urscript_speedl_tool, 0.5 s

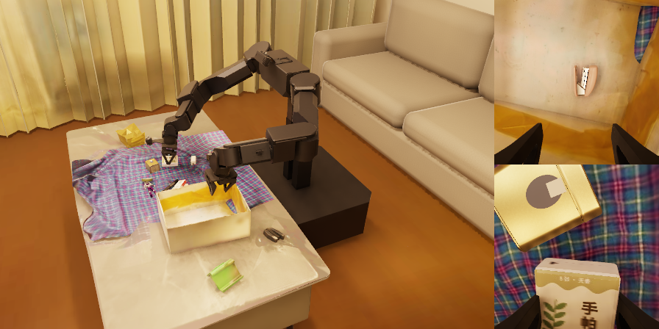R -360 1157 1735, -13 99 -10, -13 8 99, 53. L -105 1023 1326, -15 99 9, 87 9 48, 53. Base. Camera 1200, 0 56 83, 100 0 0

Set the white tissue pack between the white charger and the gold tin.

speedl(in_tool([-0.003, 0.010, 0.034, -0.02, 0.00, 0.00]), a=5) # right
rq_move(121) # right
speedl(in_tool([0.000, 0.000, 0.000, 0.00, 0.00, 0.00]), a=5) # left
rq_move(117) # left
set_base([0.000, 0.000, 0.000])
